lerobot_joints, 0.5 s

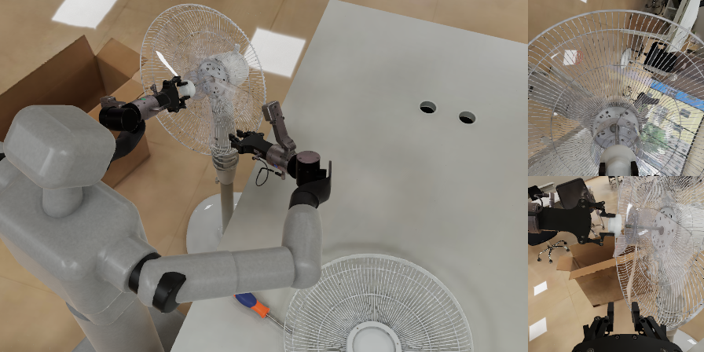R joints 68 36 -88 -64 75 3 51, 517 0 182, 10 96 -28, 95 -17 -26, 22. L joints -5 -1 6 -119 -99 -28 55, 534 203 215, 91 4 -42, 37 43 82, 33. Camera -286 -682 1505, 46 34 -82, 59 -80 0
{"right_j1.pos": 68.1, "right_j2.pos": 35.5, "right_j3.pos": -88.5, "right_j4.pos": -64.0, "right_j5.pos": 75.4, "right_j6.pos": 3.4, "right_j7.pos": 50.9, "right_grip.pos": 32, "left_j1.pos": -5.3, "left_j2.pos": -1.2, "left_j3.pos": 6.2, "left_j4.pos": -118.5, "left_j5.pos": -98.7, "left_j6.pos": -28.2, "left_j7.pos": 54.9, "left_grip.pos": 47}

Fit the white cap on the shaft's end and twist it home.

{"right_j1.pos": 68.1, "right_j2.pos": 35.5, "right_j3.pos": -88.5, "right_j4.pos": -64.0, "right_j5.pos": 75.4, "right_j6.pos": 3.4, "right_j7.pos": 50.9, "right_grip.pos": 31, "left_j1.pos": -8.2, "left_j2.pos": 3.7, "left_j3.pos": 9.2, "left_j4.pos": -115.2, "left_j5.pos": -103.2, "left_j6.pos": -32.8, "left_j7.pos": 52.4, "left_grip.pos": 0}
